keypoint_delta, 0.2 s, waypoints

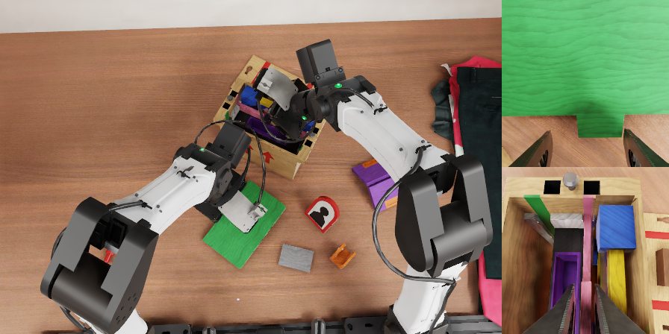R 39 776 410, -56 79 26, 45 2 89, 15. L -62 862 255, 5 99 9, -60 10 -79, 56. Camera 896, 0 93 36, 100 0 0

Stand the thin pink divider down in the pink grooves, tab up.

R500494500503501507499500499 L497516495495499489501503497
